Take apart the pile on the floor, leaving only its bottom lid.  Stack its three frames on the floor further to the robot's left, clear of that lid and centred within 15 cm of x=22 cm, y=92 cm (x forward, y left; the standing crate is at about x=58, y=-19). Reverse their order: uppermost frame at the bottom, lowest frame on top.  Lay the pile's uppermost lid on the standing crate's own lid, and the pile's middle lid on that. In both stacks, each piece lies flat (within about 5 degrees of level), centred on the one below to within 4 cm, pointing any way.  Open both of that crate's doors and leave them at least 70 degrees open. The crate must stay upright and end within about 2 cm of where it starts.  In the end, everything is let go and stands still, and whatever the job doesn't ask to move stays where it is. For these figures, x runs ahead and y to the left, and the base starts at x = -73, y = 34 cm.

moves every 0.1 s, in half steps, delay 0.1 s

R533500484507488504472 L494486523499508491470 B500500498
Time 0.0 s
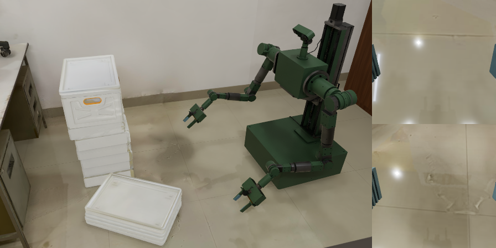C535 R498854759430566474467502594086e627822810 L575874578432570478470501595086e705823614 E500534

R568504466510474508472 L487472546497518484469
R600510454516462510487 L476454572496528475484
R617508447520458511500 L472446590494534468500
R627510442521454511500 L467436599494536466500
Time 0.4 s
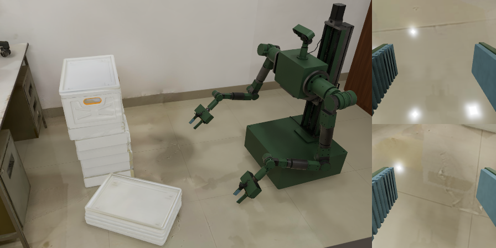C535 R513854751431564466448489585061e634822817 L573868591441580486485506599058e698822610 E500534

R627508442521452513500 L468436601495536465500
R627508443521454513500 L466434600495538465500
R627508441521454513500 L466434602495538465500
R627508441521452511500 L466432602494538466500
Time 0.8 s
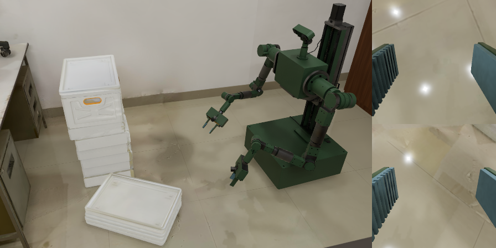C535 R539855739439564454424470558061e643821829 L568856613463593497515509598057e673817608 E500534

R627508441523452512500 L466432602494538466500
R627506441521454513500 L466434600494536466500
R627506441521454513500 L468436597494536466500
R627506441521452511500 L471446579496528473500
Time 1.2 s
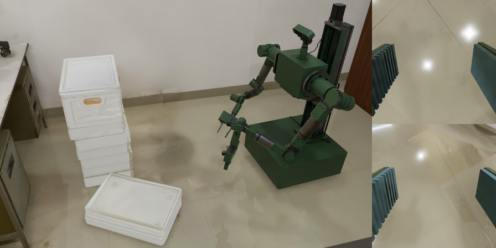C535 R566856726451567445414455522060e646819836 L562844635488599501543504590057e646804614 E500534

R626504439521452513500 L478456560498522482500
R623504440521454513500 L488476530499512491500
R623504440522454511500 L494490506
R602502448518462510500 L497498497
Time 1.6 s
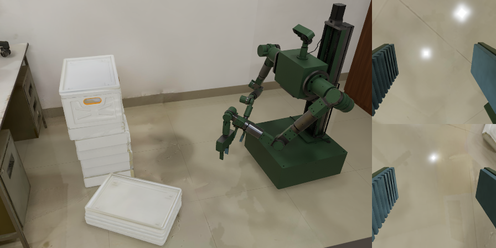C535 R593859715464573442418446483060e646820835 L559837646500600501556499583057e633794621 E500534

R584500456512470508500 L497498497e496492482
R546498475505484504500 L497498497e496494482
R514496490 L497498495
hold
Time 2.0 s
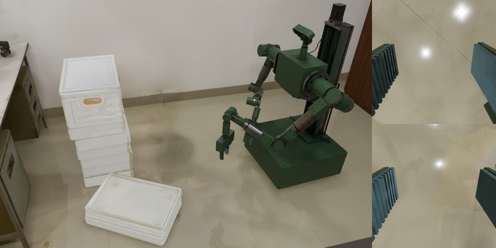C535 R607859708471576442426444463060e645821830 L559837646500600501555499583057e632793620 E500534

hold
hold
B504498502
B509495503
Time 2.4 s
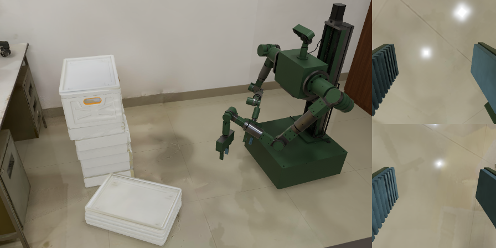C535 R607859708471576442426444463060e644821830 L559837646500600501556499583057e632793620 E500534

B513493504
B516491504
B517491504
B517491504
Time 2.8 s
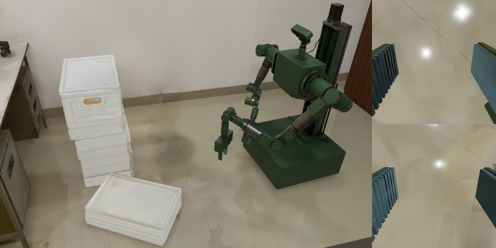C535 R604859707471576442426444463060e641821830 L556837645500600501555499584057e630793619 E500534

B517491505
B517491505
B517491505
B517491505
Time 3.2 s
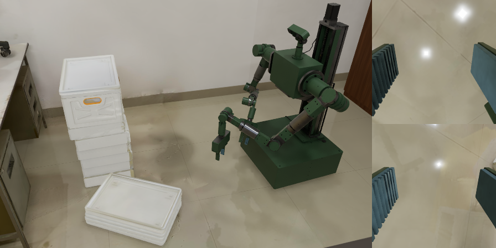C535 R599859707472576441426444462060e635821830 L552837644500600501554499584057e626793619 E500534

B517491505
B517491505
B517490504
B517490504
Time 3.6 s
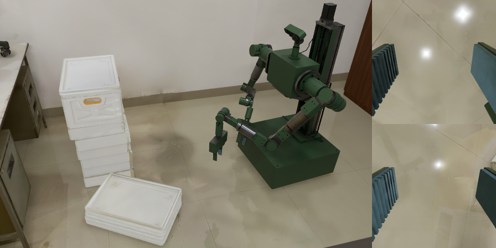C535 R594859707473576441427444462060e629821830 L548837643500600501553499585057e622793619 E500534

B517490505
B517491505
B517491505
B517491505
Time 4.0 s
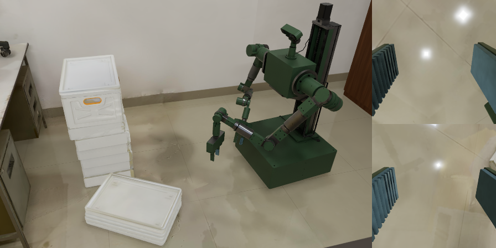C535 R589859707473576441427444461060e623821830 L544837643500600501553499585057e618793619 E500534

B517491505
B517491504
B517491504
B517490505
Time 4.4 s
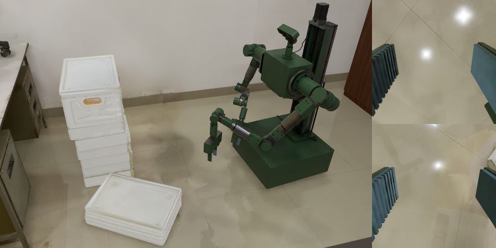C535 R585859706474576441427444460060e617821830 L539837642500600501552499586057e614793619 E500534

B517490505
B518490505
B518491505
B518491504
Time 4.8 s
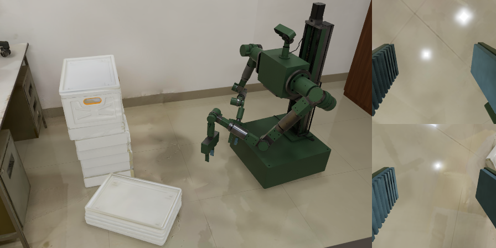C535 R580859706474576440428444460060e611821830 L535837641500600501551499586057e610793619 E500534

B517491504
B517491504
B517490505
B517491505
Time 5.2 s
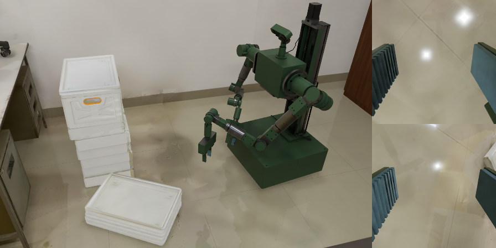C535 R575859706475576440428444459060e606821830 L531837641500600501550499586057e606793619 E500534

B517490505
B517491505
B517491505
B517491505
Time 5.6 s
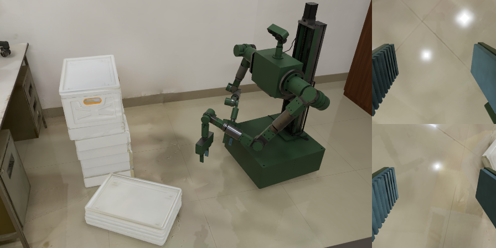C535 R570859705475576440429444458060e600821830 L527837640500600501549499587057e602793619 E500534

B517491505
B517490505
B517490504
B517490504
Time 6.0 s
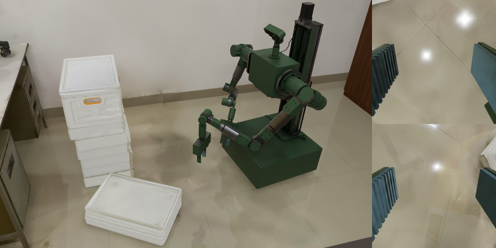C535 R565859704476576440429444458060e594821829 L523837639500600501549499587057e598793619 E500534

B517491504
B517491505
B517491505
B517491505
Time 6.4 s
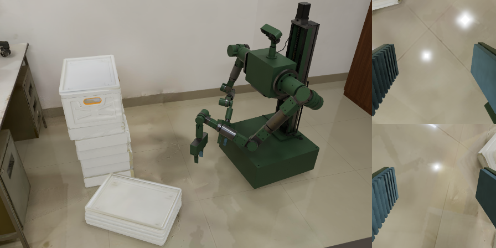C535 R561859704476576439429444457060e588821829 L519837638500600501548499588057e594793618 E500534

B517490505
B517490505
B517490505
B517491505
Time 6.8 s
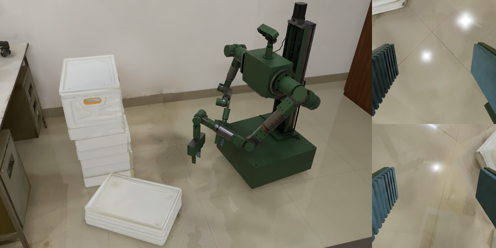C535 R556859703477576439430444456060e582821829 L514837637500600501547499588057e590793618 E500534

B517491504
B517491504
B517491505
B517491505
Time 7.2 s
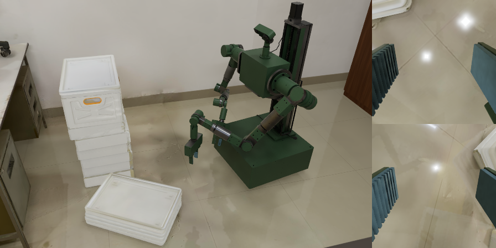C535 R551859703477576439430444456060e576821828 L510837636500600501546499589057e586793618 E500534

B517491505
B517490505
B517490504
B517490505
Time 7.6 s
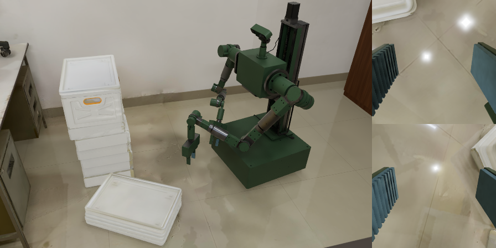C535 R547859702478576439431444455060e570821828 L506837635500600501545499589057e582793617 E500534

B517491505
B517491505
B517491505
B517491504
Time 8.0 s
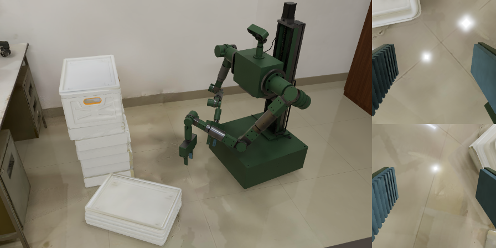C535 R542859701479576439431444454060e564821827 L502837634500600501544499590057e578793617 E500534

B517490504
B517490504
B517490505
B517491505
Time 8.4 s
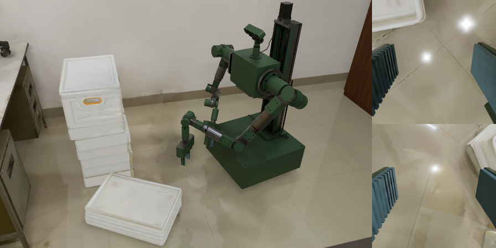C535 R537859701479576438431444454060e558821827 L498837633500600501544499590057e574793617 E500534

B517491505
B517491505
B517491505
B517490505
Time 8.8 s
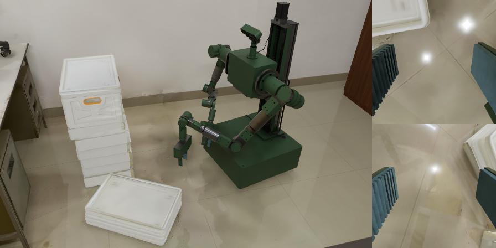C535 R532859700480576438432444453060e553821826 L494837631500600501543499590057e570793616 E500534

B517490504
B517490504
B517491505
B517491505
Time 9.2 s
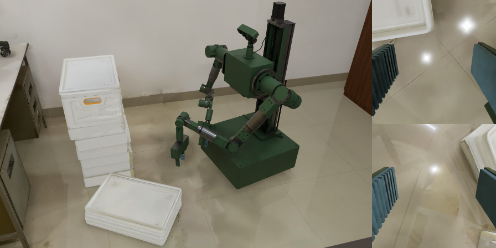C535 R528859699480576438432444453060e547821826 L490837630500600501542499591057e566793616 E500534

B516491505
B516491505
B516490504
B517490504
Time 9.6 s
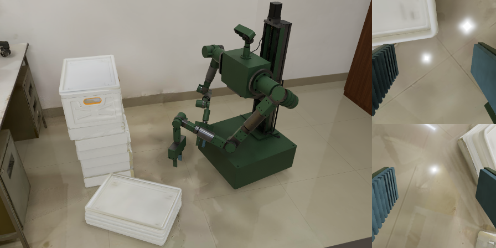C535 R523859698481576438433444452060e541821825 L486837629500600501541499591057e562793615 E500534

B517490504
B517491505
B517491505
B517491505
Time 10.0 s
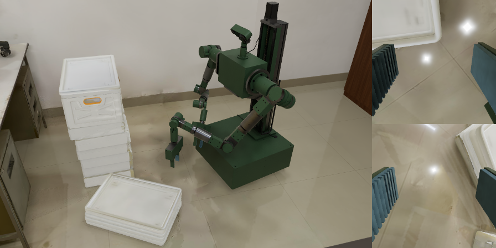C535 R518859697481576438433444451060e535821824 L482837628500600501540499591057e558793615 E500534

B517491505
B517490505
B517490505
B517490505
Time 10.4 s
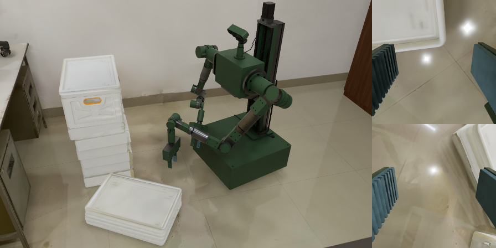C535 R514859696482576437434444451060e529821823 L478837627500600501539499592057e555793614 E500534

B517491504
B517491504
B517491504
B517491505
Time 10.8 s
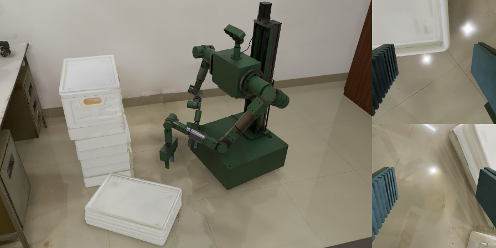C535 R509859695483576437434444450060e523821823 L474837625500600501539499592057e551793614 E500534

B517490505
B517490505
B517490505
B517491504
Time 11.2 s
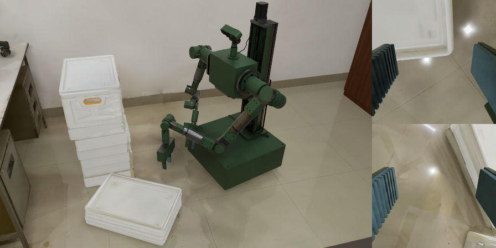C535 R504859694483576437435444450060e517821822 L470837624500600501538499593057e547793613 E500534

B517491504
B517491505
B517490505
B517490505
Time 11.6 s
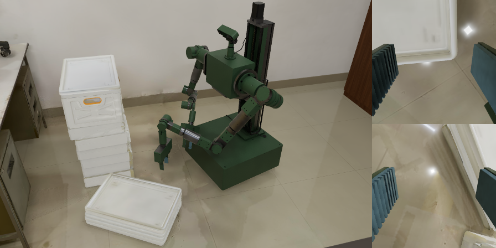C535 R500859693484576437435444449060e512821821 L466837622500600501537499593057e543793612 E500534

B517490505
B517491505
B517491505
B517491504
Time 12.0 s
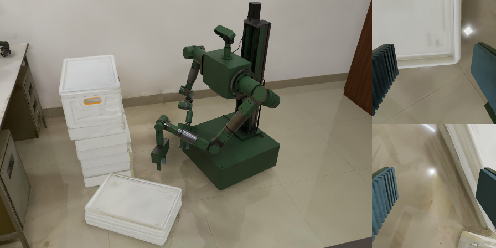C535 R495859692484576437435444448060e506821820 L462837621500600501536499593057e539793612 E500534

B517491504
B516490504
B516490505
B516490505
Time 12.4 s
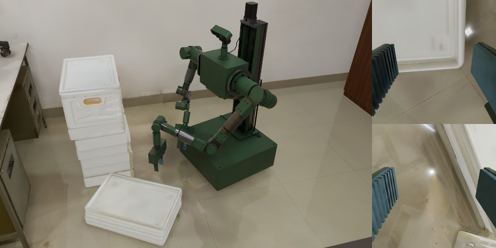C535 R490859691485576437436444448060e500821819 L458837620500600501535499594057e535793611 E500534

B517491505
B517491505
B517491505
B517490505
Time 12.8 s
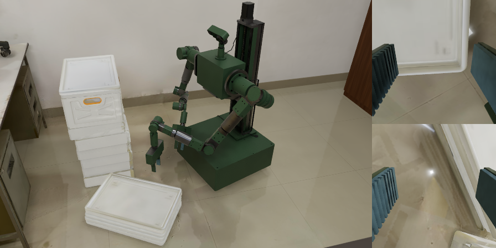C535 R486859690486576437436444447060e494821818 L454837618500600501534499594057e531793610 E500534

B517490505
B517490504
B517491504
B517491504
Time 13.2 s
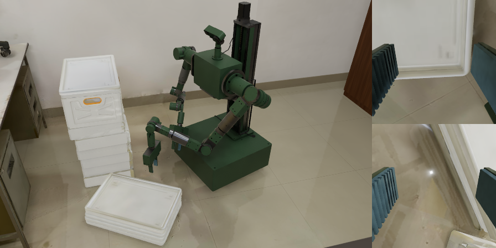C535 R481859689486576436437444447060e488821816 L450837617500600501533499594057e527793609 E500534

B517491505
B517491505
B517490505
B517490505
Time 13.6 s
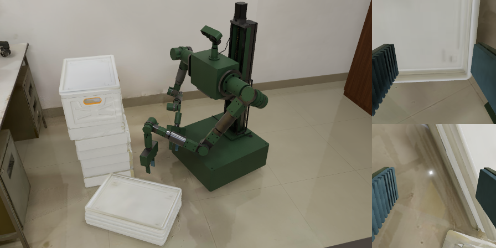C535 R477859687487576436437444446060e483821815 L446837615500600501533499595057e524793608 E500534

B517490505
B517490505
B516491504
B516491504
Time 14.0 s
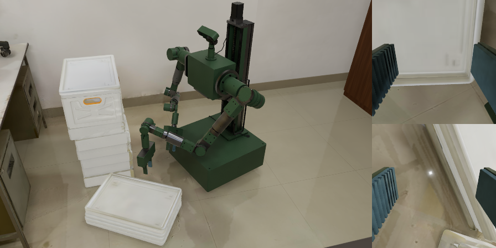C535 R472859686487576436438444445060e477821814 L442837613500600501532499595057e520793607 E500534

B516491505
B517491505
B517490505
B517490505
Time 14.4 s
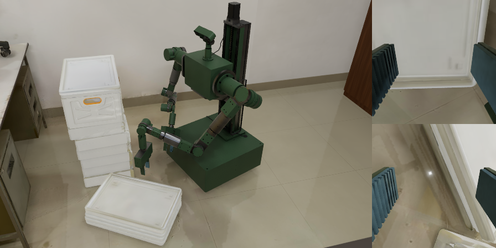C535 R468859685488576436438444445060e471821813 L438837612500600501531499595057e516793607 E500534

B517490505
B517491504
B517491504
B517491505
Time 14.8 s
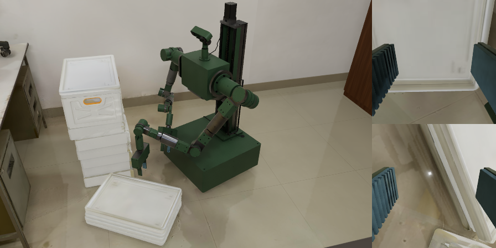C535 R463859683488576436439444444060e465821811 L434837610500600501530499595057e512793606 E500534

B517490505
B517490505
B517490505
B517490505
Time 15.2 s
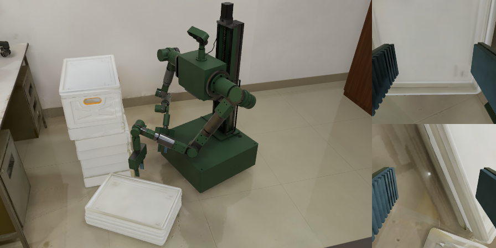C535 R458859682489576436439444444060e460821810 L430837608500600501529499596057e508793605 E500534

B516491504
B512493503
B507495502
hold
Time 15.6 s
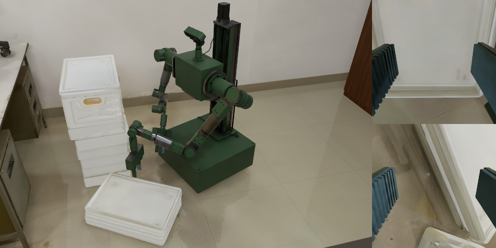C535 R454859680490576436440444443060e455821808 L427837607500600501528499596057e505793604 E500534

hold
hold
E457575
E457575
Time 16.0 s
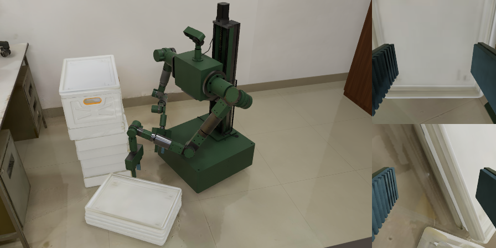C535 R454859680490576436440444443060e454821808 L426837607500600501528499596057e504793604 E499536

E482534
hold
hold
hold
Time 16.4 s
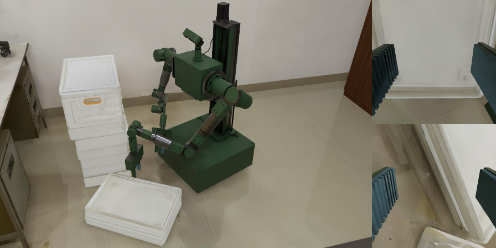C535 R454859680490576436440444443060e454821808 L426837607500600501528499596057e504793604 E492549

L502518517
L503534533
L506554555
L507568569
L510578577
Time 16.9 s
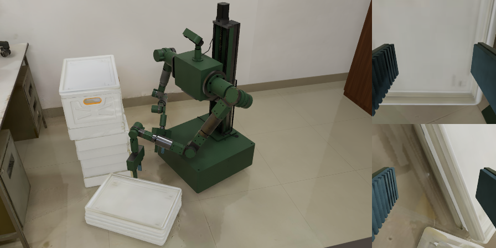C535 R454859680490576436440444443060e454821808 L427846614500600500528500596057e506797608 E492549

L509582579e517524533
L510584582e513520531
L510582582
L510578577
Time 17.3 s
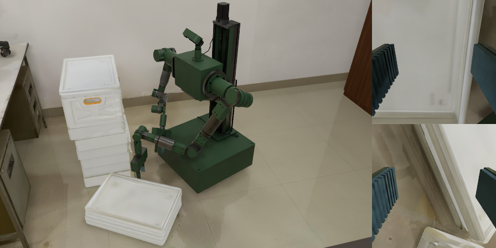C535 R454859680490576436440444443060e454821808 L429863631500600500528500596057e509802616 E492549

L507572573
L505558559
L506544546
L502522522
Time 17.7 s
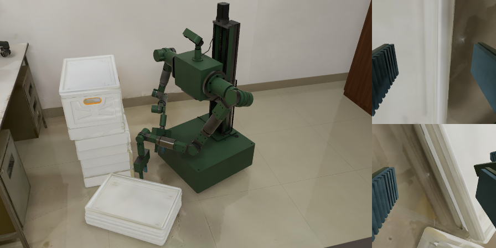C535 R454859680490576436440444443060e454821808 L430876644500600500528499596057e511804624 E492549

L501504507
hold
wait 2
L502520501498502499500
L502540501
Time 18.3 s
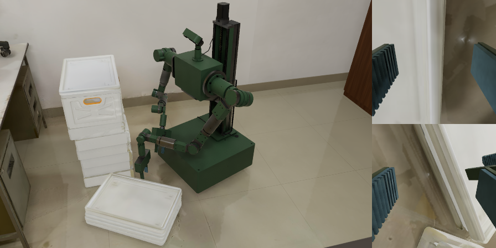C535 R454859680490576436440444443060e454821808 L430879646501600500528500596057e511805626 E492549

L502554501
L504558502
L504552502500502500500
L504546502
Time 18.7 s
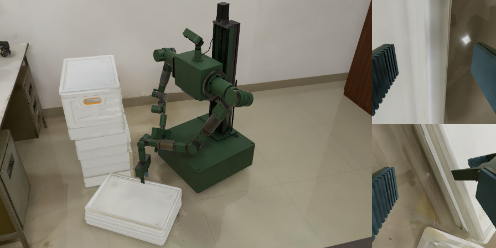C535 R454859680490576436440444443060e454821808 L431890646501600500528500596057e510804628 E492549

L499524502500502500460
L499506502500500500460
L500500500500500500460
L500500500500500500478
